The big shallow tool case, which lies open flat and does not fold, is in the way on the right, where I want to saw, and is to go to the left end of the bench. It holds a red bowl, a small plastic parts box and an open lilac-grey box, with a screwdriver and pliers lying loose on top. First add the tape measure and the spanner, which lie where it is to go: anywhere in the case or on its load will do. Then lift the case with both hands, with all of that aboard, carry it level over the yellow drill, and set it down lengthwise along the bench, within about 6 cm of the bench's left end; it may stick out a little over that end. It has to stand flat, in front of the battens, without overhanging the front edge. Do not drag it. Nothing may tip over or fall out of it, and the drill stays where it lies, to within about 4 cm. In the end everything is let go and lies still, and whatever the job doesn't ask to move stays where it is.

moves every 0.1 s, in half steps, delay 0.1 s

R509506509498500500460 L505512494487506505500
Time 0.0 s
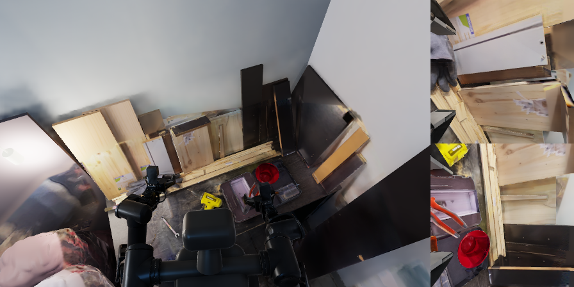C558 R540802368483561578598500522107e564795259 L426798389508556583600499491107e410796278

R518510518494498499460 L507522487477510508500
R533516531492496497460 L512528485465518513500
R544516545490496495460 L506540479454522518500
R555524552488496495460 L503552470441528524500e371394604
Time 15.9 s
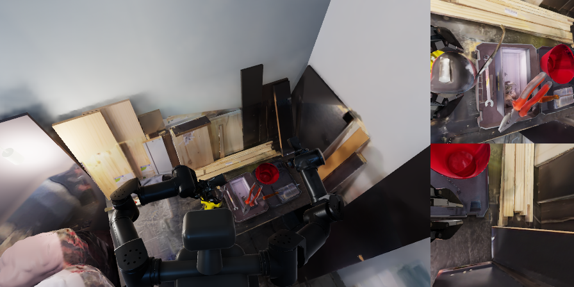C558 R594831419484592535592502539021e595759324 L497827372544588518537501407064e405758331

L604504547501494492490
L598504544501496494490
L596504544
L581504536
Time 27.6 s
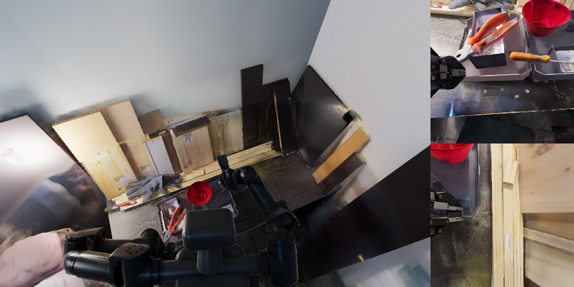C558 R503828391488593536594499534011e560785321 L437827308505587549535545418000e365754286

R481500490498496504489 L490504497
R487500493498498502489 L490504495
R487500493 L490506495
R487500493 L490506497
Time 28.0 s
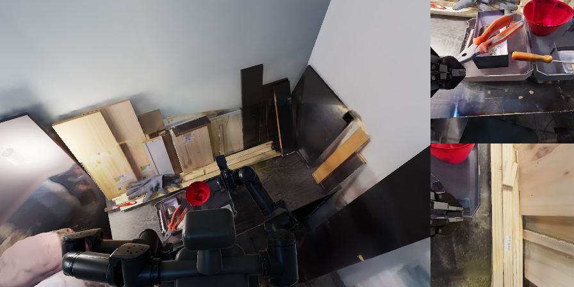C558 R501827391488593536594498535011e558785321 L436827307504587549535545418000e364753285

R489500493 L492504497
R493500493 L496502498
R494500495
R496500498
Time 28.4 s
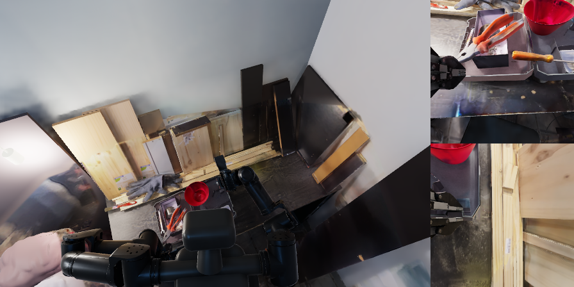C558 R500827390487593535594499535011e558785321 L435827307503587549535545418000e364752284

hold
hold
hold
hold
R500502500500500500514 L502506504492500501516
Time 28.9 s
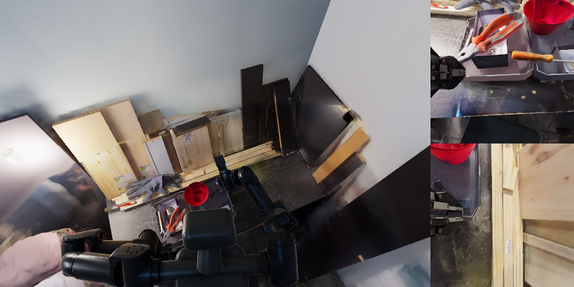C558 R500827390487593535594500535011e558785321 L435827307503587549535545418000e364752285

R500502500500500500510 L503512506484500500516
R502504500505500494508e523490508 L506516525478500500513
R506506501507500489500e529486509 L505520527472500499500
R510510501512498481500 L508520537472500499500
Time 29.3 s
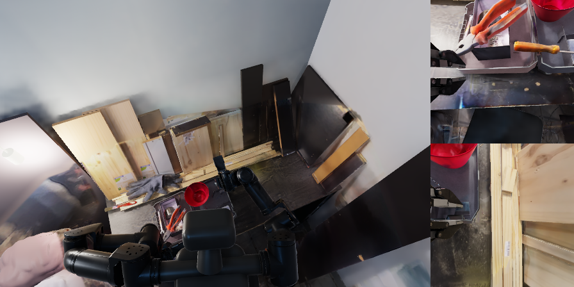C558 R498827389488592536594499535020e559785322 L436831306503594533535530411015e366753289

R510510501514500477500 L507520533470500499500
R504510498512500481500 L507516531478498500500
R500510496510500485500e513488511 L503512526484498500500
R502508498505502490500e519486514 L505506515492500499500e507490527
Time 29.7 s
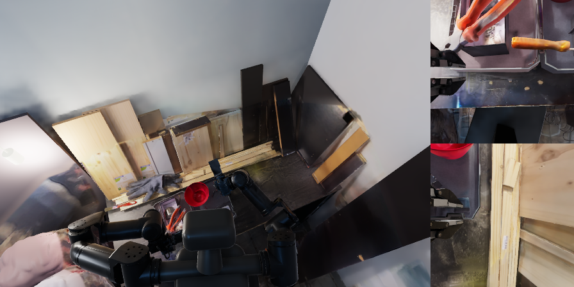C558 R499828390499590544593484535020e559784322 L437835310503599514536512407015e369754297

R510504501503500494500 L501500510e502488516
R508504503 L500498504
R508504503
R508504503
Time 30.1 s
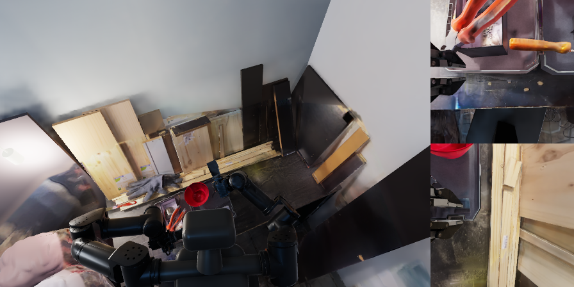C558 R498829389501589545592481534020e561782324 L437836312503599512535510407015e370753300

R508502503
R508502503
R506502501
hold
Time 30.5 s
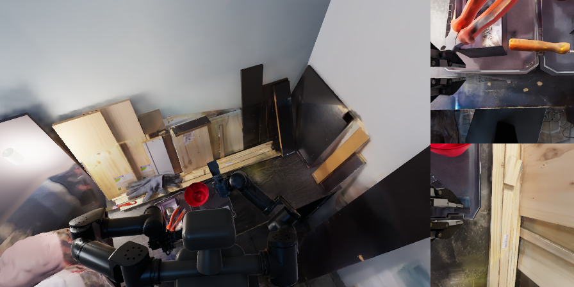C558 R499829389502589546592481534020e562782324 L437835312503599512535510407015e370753300

hold
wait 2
R500504502 L505520507500500502500
R501508506 L513540513500500504500
R501510506 L513552507
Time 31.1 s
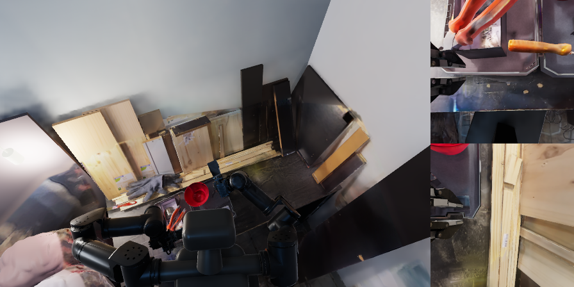C558 R500830390502589546592481534020e562782324 L438838313502599512536511407015e370754301

R501510506 L506552505
R501510506e513490507 L502542498
R501510506e513490507 L502530496e509502513
R504506504502500500480 L502516496498500500485e505496513
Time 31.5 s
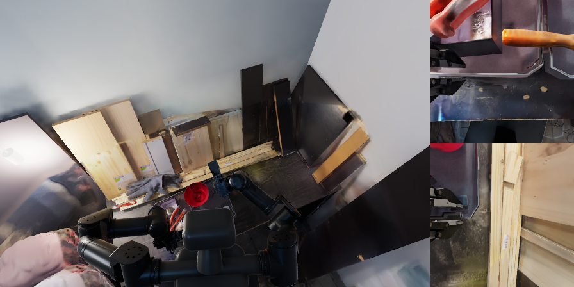C558 R500832391502589545592481534020e562782324 L439847315502599512536511407015e373758302

R502502502502500500480 L498504502500502502485
R500500498500500500488 L500500502500500500492
R498500498498500500489 L502500500500500500495
R498500498500500500489 L502500502500500500495
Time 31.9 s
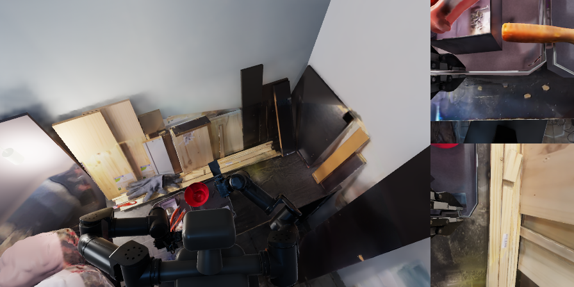C558 R500832391502589546592481533012e563781325 L439848314502599511535510407006e374757304

L500500502502500500495
hold
hold
hold
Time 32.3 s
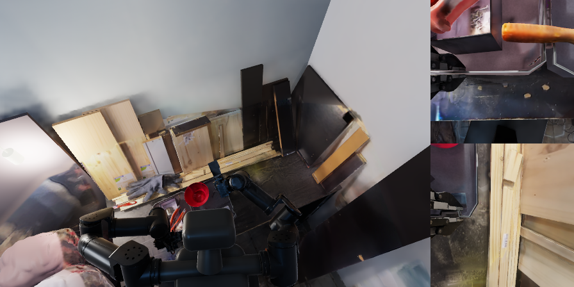C558 R500832391502589546592480533012e563781325 L439848314502599512535510407006e374758304

hold
R498498500498500504490 L500492500500500502495
R500498500 L500484500498500504495
R502494502497500506490 L502474502497500506495
R502490504497500508490 L501468506499500508495
R502490504497498510490 L502462504497500508495
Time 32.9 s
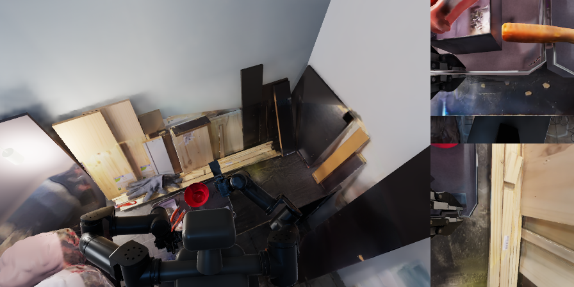C558 R500832391499590545593484534011e564781324 L439844313498600509536509407006e375757306

R502488504495498512490 L500458504497500508495e512474539
R504488502495500510490 L501458506497500510495e514468544
R502488504497500510490 L499458508499500510495
R502490504497500508490 L499466508499500508495
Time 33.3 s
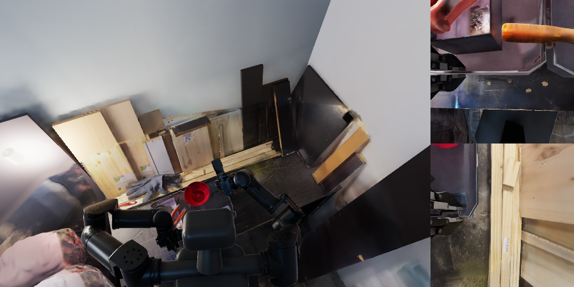C558 R500831391493591542593491536012e566780325 L439836312492599506536509407006e377754312

R502492502497500508490 L500472504499500506495
R502494502497500506490e514490505 L502478504500500504495e511468531
R502496502e514490505 L502482504500500504495e511464531
R502496502 L499488508
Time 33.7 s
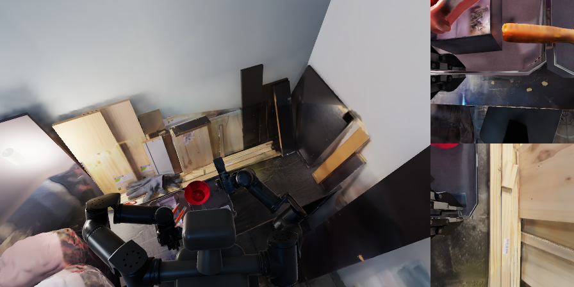C558 R499830391489591540593496536012e568779325 L439831312488599504536508407006e379750317

R502496502 L499496508
L502498504
L502498504
L500498504
L500498504
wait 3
R483500492 L484500494
R465500486 L471500487
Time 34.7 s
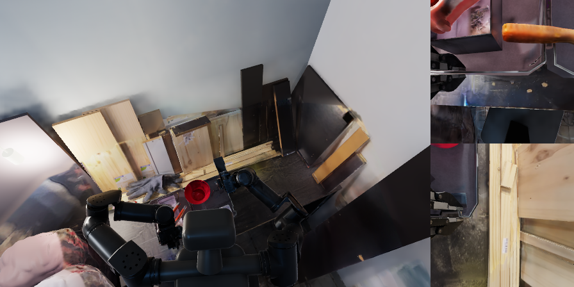C558 R499829391489591540593496536011e568779325 L438830312487599505536509407006e379747318

R442502476500496502490 L452500473
R431504471 L443500464
R423502466 L436500459498496500495
R421502466 L434500459e449470425
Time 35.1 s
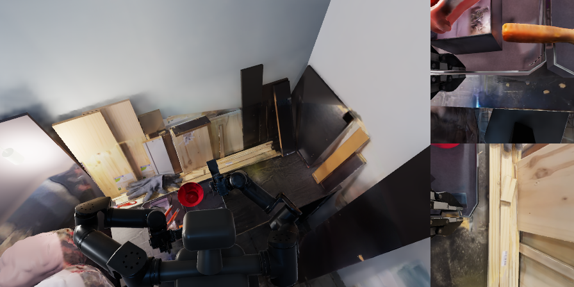C558 R489829387488591540593496536012e562781325 L429831308487599506536510407006e372745309

R427502469498496502490 L439498464e457468429
R437502472e469496511 L445496468
R444500476e477492514 L452498473
R448498479 L456498474
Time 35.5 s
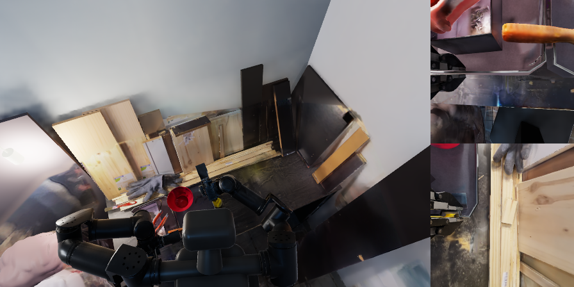C558 R477829382487591539593497537012e554782326 L417831302487599505537509407006e363740295

R450498477 L456498474
R448500477 L456498474
R448502475e475490512 L456498474
R448502475e476486516 L457500472
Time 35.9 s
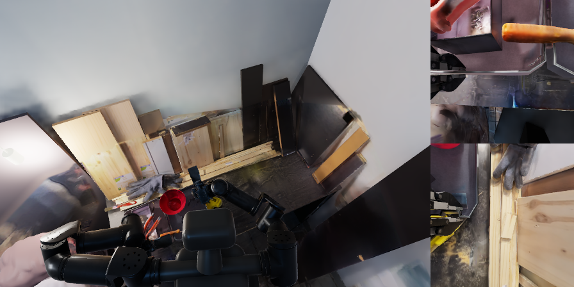C558 R468829378487591539593497537012e549782327 L408831298487599505537510407006e359735280

R450498475 L457498472
R448498475 L457498470
R446500473 L459498466
R448502473e470484515 L459500466
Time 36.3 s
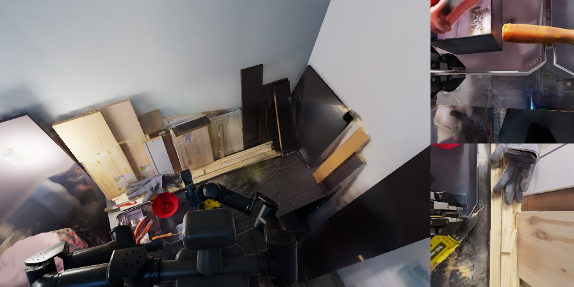C558 R459829374487591539593497537012e543780329 L398830295487599505537510408006e358728263

R448506473e472480519 L459504468
R450508477 L457510472
R462526482 L468528479
R473544485 L480544484
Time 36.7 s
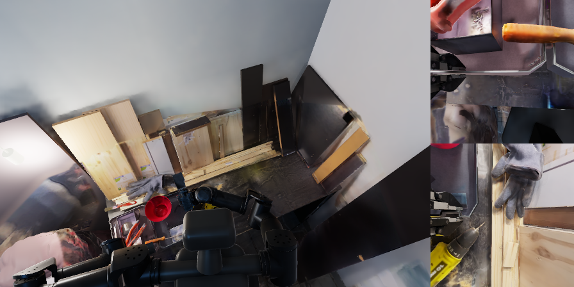C558 R450831370487591539593497537012e538778330 L391832290487599505537510408006e359720254

R489556491e494498501 L495554489
R495558493e496496504 L499556492
R498548498 L502550498
R498540498 L502542498
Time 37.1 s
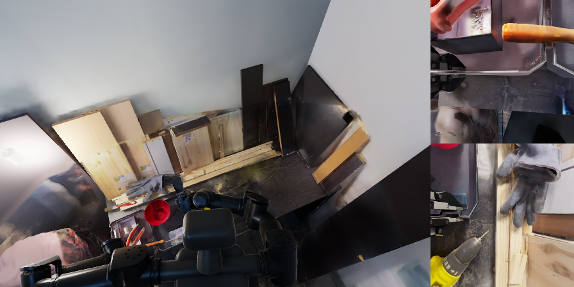C558 R448841369487591539593498538012e536778330 L389842289487599505537509408006e358725258

R496530498 L500530498
R496522496 L500522496
R496518498 L500518496
R496518498e495494506 L500518496
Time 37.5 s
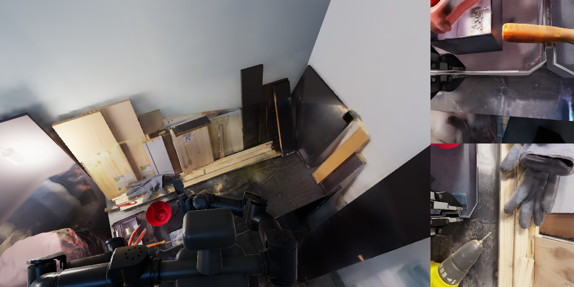C558 R449847369487591539593497538012e535779329 L389848289487599505537510408006e358729262

R496510498e497492508 L500510496
R496502500 L502504498
hold
hold
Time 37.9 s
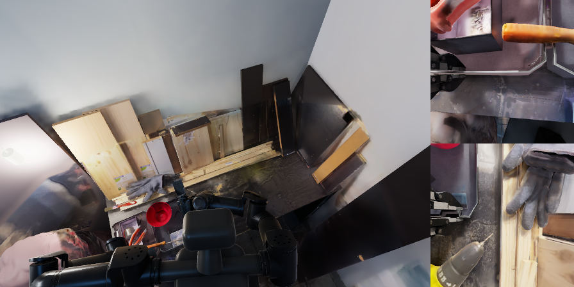C558 R449849369487591539593497538012e535778330 L389850289487599505537509408006e358730263

R496500498
R496500498
R496500500
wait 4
R498500498500500500514 L500500500500500500514
R498500498500500500509 L500502500500500500511
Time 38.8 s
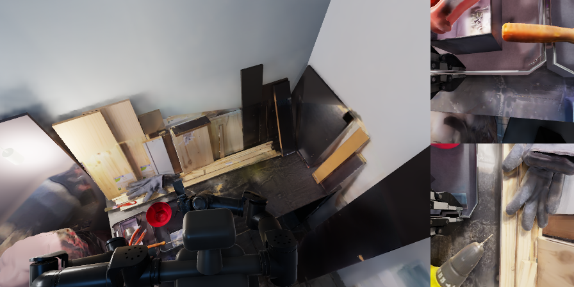C558 R448849369487591539592497538012e535778330 L389850289487599505537509408007e358730264

R500502500500500500507 L500502498500498500509
R506504503 L499502494
R511480491 L504478496
R514454481 L512454497
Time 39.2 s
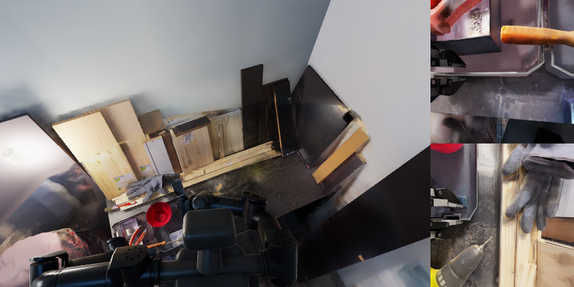C558 R448848368486591539592497538020e535778330 L389849289487599505537510408016e358730263

R519430474 L522436498
R527420473 L527430495
R530426477 L531434489
R532436481e540482520 L531442487
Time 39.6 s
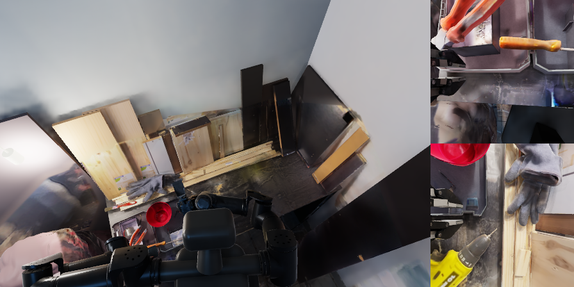C558 R451836363487591539592497538020e540778331 L393839288487599505537509408016e358726259

R521464490e526482519 L519468492
R512488505 L506490499
R506500503
R504502502
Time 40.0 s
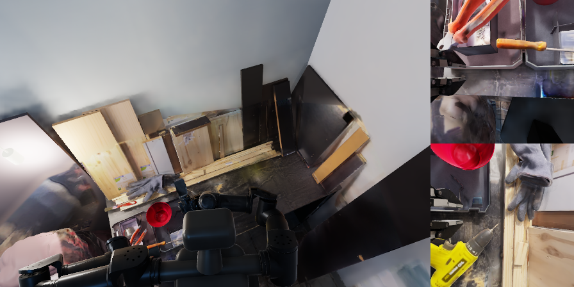C558 R454828361486591539592498538020e545776333 L397832287487599505537510408016e359724256

R504502502
R504502502
hold
hold
hold
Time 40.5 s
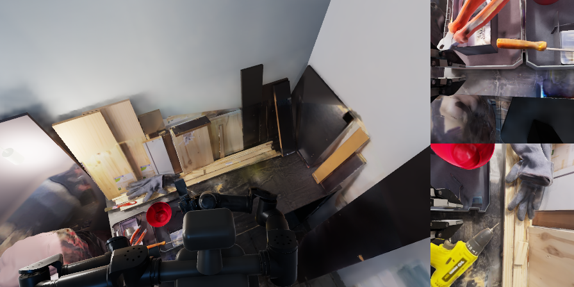C558 R454828361486591539592497538020e546776333 L397832286487599505538510408016e359724256

hold
hold
hold
hold
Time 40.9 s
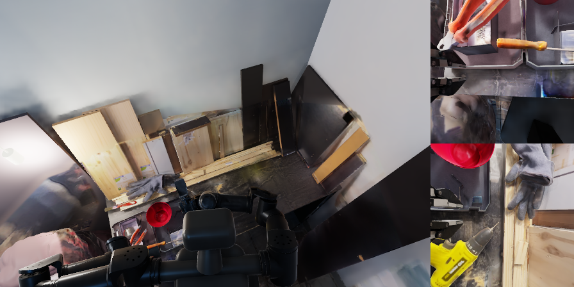C558 R455828361486591539592497538020e546776333 L397832286487599505538510408016e359724256

hold
hold
hold
hold
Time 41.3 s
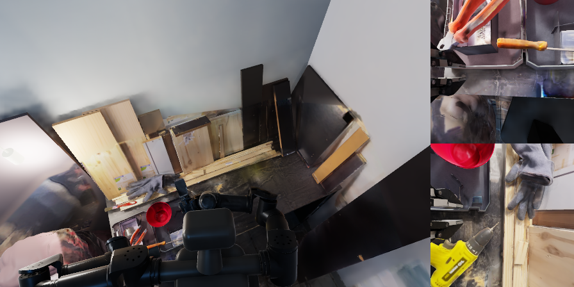C558 R455828361487591539592497538020e546776333 L397832286487599505538510408016e359724256

hold
hold
hold
hold
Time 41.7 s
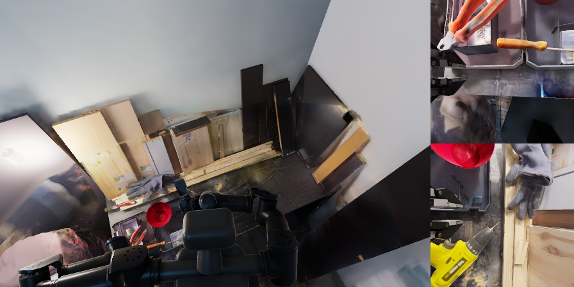C558 R455828361487591539592497538020e546776333 L397832286487599505538510408016e359724256

done
